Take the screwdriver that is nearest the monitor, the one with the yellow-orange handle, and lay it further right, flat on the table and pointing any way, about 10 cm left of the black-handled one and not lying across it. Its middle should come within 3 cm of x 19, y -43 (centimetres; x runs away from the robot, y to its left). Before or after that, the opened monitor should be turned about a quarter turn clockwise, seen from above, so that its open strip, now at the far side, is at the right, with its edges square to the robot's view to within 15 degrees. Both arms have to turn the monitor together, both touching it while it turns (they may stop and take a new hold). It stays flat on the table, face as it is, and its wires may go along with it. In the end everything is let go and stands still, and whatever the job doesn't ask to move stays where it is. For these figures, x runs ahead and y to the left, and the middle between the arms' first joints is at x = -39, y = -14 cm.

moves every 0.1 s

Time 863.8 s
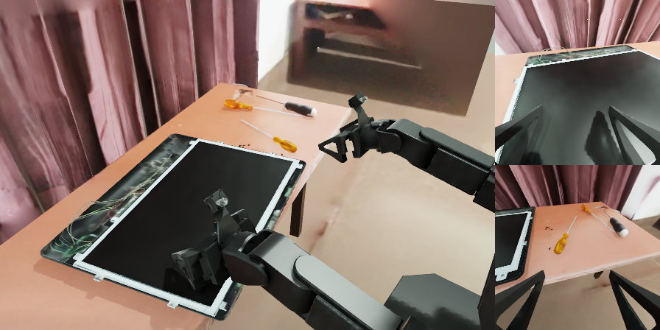C534 R552633474431540561566499575099e650627403 L477632383430538560565500576099e562627297

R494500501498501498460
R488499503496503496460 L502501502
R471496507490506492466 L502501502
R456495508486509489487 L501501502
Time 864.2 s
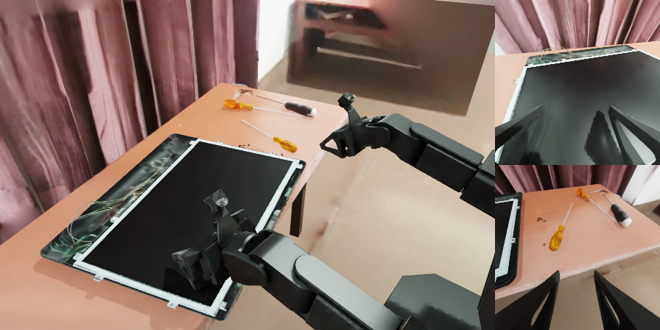C534 R549636476442556560571499570052e641628406 L477632383430538560565500576099e562627297

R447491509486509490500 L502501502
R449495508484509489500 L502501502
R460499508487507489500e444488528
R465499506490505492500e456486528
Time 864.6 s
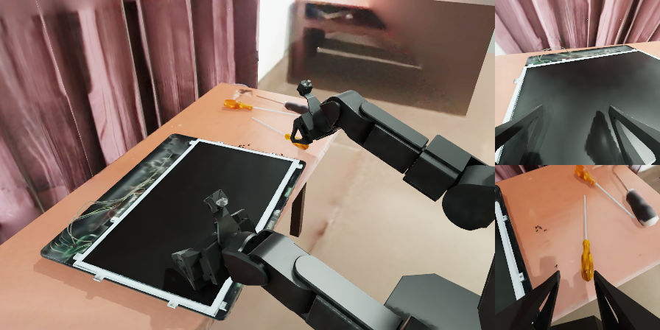C534 R532634478458575552579502561051e616626414 L477632383430538560565500576099e562627297

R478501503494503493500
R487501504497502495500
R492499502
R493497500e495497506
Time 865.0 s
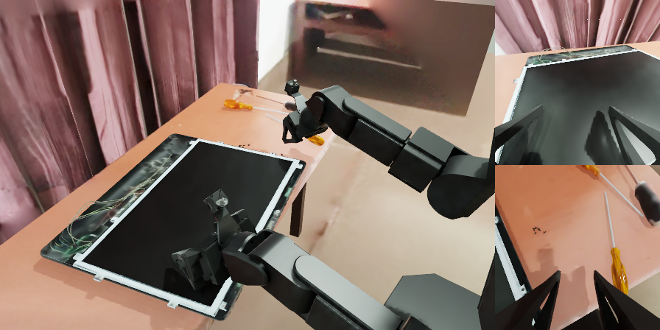C534 R529636479464580549581500559051e610623419 L477632383430538560565500576099e562627297

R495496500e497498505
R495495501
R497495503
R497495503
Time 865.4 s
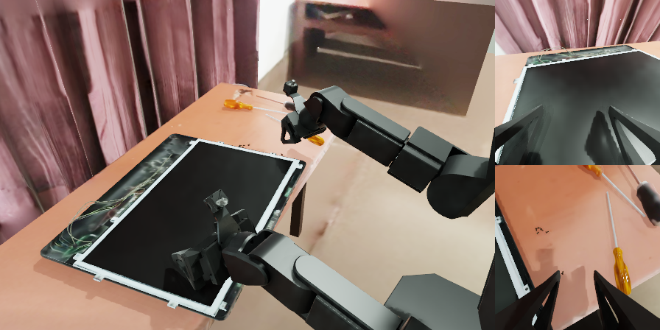C534 R528635479464579549581500559051e609623419 L477632383430538560565500576099e562627297

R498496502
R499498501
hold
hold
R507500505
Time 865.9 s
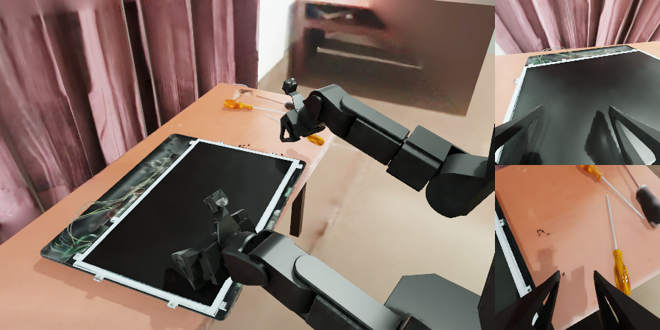C534 R528635479464579549581500559051e610623420 L477632383430538560565500576099e562627297

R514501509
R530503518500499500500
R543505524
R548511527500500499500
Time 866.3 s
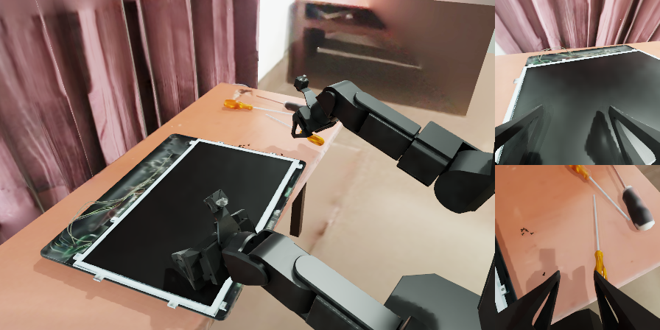C534 R538636487463579548579500561051e617623424 L477632383430538560565500576099e562627297

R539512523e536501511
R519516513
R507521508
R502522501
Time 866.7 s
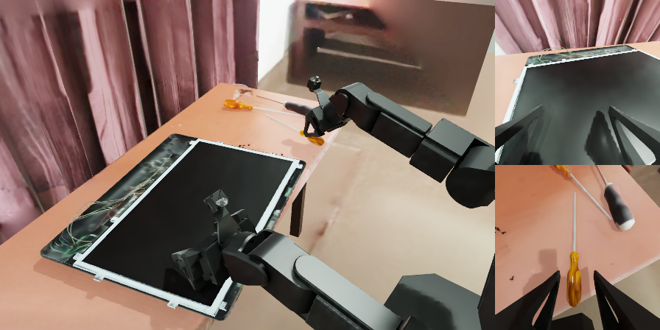C534 R544640493463578550579499561051e625623427 L477632383430538560565500576099e562627297

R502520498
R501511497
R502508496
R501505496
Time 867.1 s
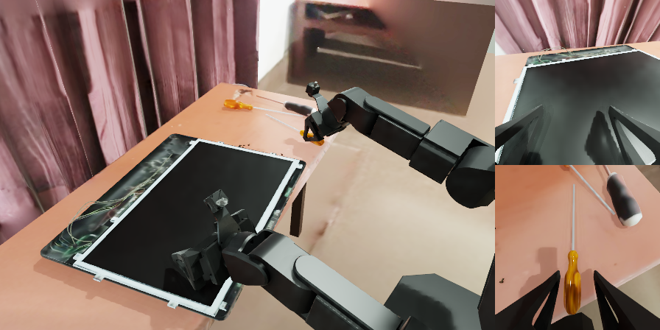C534 R545643494464579550579498561051e625623427 L477632383430538560565500576099e562627297

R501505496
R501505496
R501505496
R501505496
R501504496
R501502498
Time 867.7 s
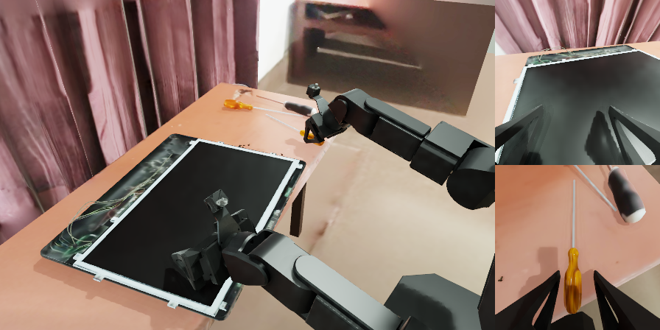C534 R545644493464579549579499561051e625623427 L477632383430538560565500576099e562627297

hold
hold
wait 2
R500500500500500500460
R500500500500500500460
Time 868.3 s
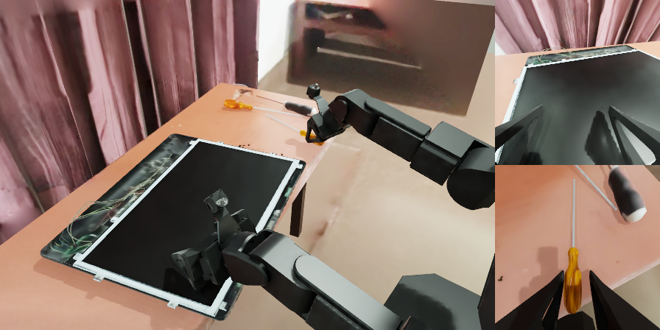C534 R545644493464580549579499561031e625623426 L477632383430538560565500576099e562627297

R500500500500500500472
R500500500500500500487
R500499500500500500487
R500499500500500500487
R499492500
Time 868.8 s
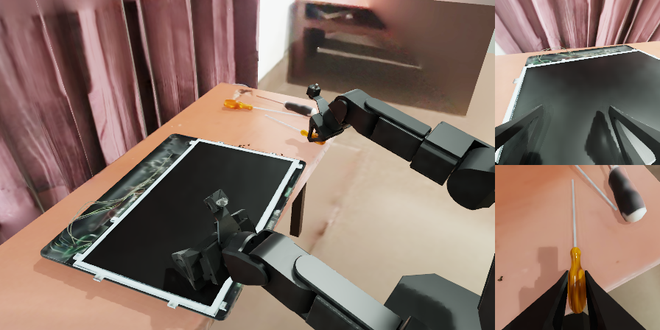C534 R545644493464580548579499561024e626623427 L477632383430538560565500576099e562627297

R500484500
R502476504501493501490
R504469509502485502490
R512476517504483501490
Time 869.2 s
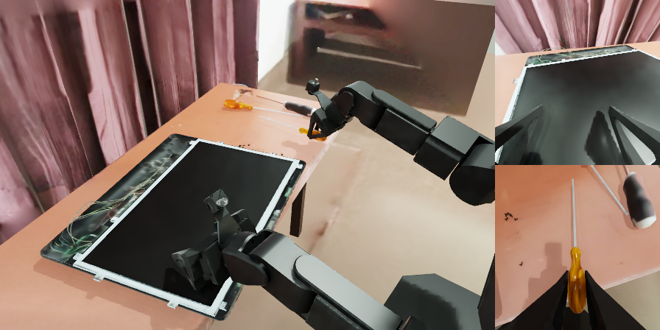C534 R545639491456581539569503572024e629622430 L477632383430538560565500576099e562627297

R515487521505484500490
R510505513503489499490
R508517509501494499490
R506523504499497498490
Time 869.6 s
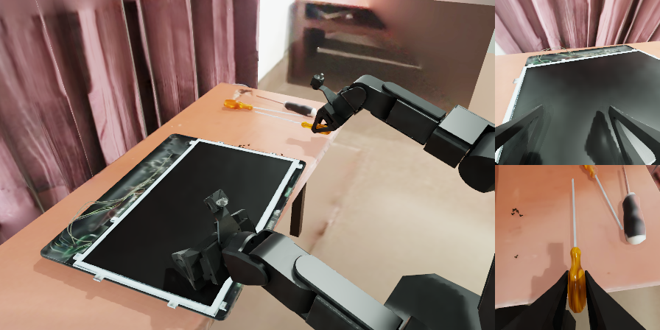C534 R547639495448578535557501582024e636619436 L477632383430538560565500576099e562627297

R507522503
R505513504
R504509503
R503505503
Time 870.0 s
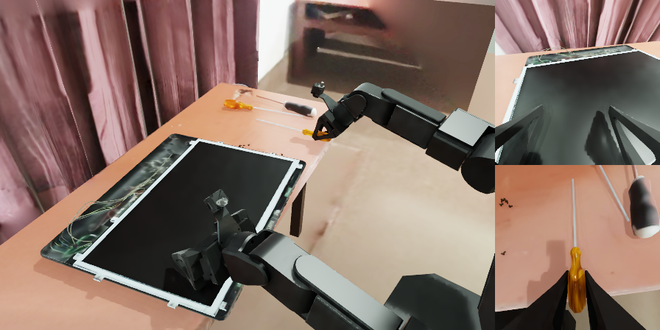C534 R548644495449579534557502582024e637619436 L477632383430538560565500576099e562627297

R503503502
R502502502
R502502502
R502502502
R502502502
R502502502
R502502502
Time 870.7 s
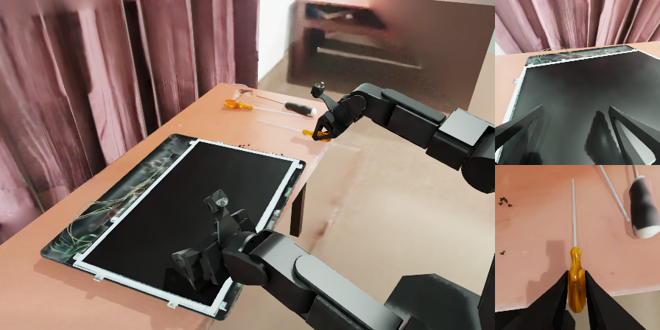C534 R548644495449579534557502582024e637619436 L477632383430538560565500576099e562627297

R502501502
R502501502
R502501502
R501501501
hold
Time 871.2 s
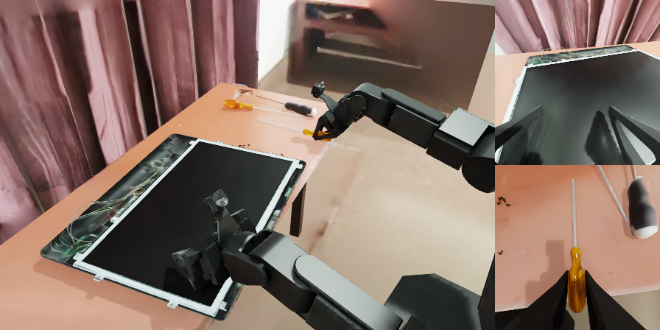C534 R548644496449579534557501582024e637619436 L477632383430538560565500576099e562627297

hold
hold
R500494500500500500522 L501499501499500500460
R500486500500500500522 L503497502499500501460
R498465499503496503517 L509493506497501502460
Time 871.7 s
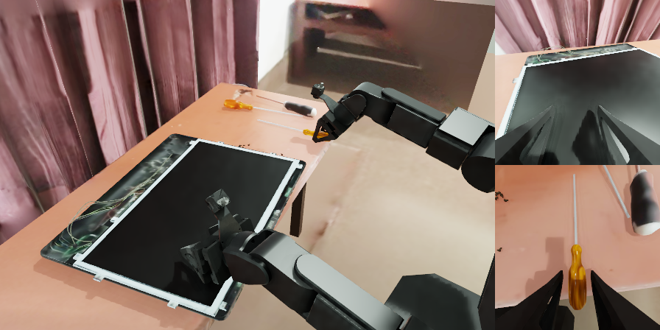C534 R549644495452581533556500583043e638618437 L478632383430539560565502576057e562627298

R495446500506492506500 L514488508496501503473
R488447497515481513500 L520482513494502504489
R484461494521471518500 L526482515492502505500
R492483487520468515500 L531485519489503508500
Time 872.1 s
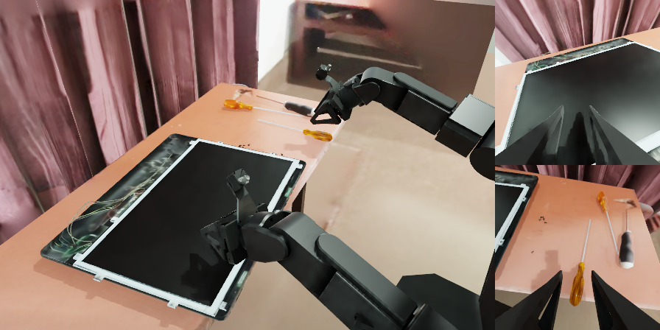C534 R544628494429564530529487595044e645614443 L485628388427541555565517574038e564628301

R497498484519468512500 L535490520485504509500
R495501485518468512500 L535495521483505508500
R495500488519469512500 L534495520483505508500
R493498490519469512500 L532496519483504509500
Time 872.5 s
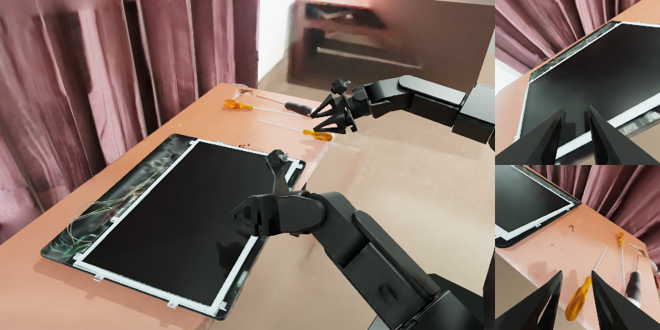C534 R543630487410543506488462592044e654605452 L497626395424545546564544563038e566629305

R489492489519468513500 L532496520484504509500e494501510
R488490490519468514500 L532497521484505508500e491501511
R489493488519468514500 L530497521482506510500
R489495488519469513500 L526498520482504510500
